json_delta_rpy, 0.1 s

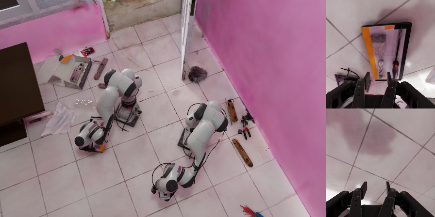R -554 -188 244, 9 33 -94, -96 27 1, 50. L -380 404 134, 44 11 -89, -25 97 0, 46. Camera -909 -379 2214, 41 17 -90, 39 -92 1

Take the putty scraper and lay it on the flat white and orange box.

{"left": {"position": {"x": -0.4, "y": 0.2, "z": 0.4}}}
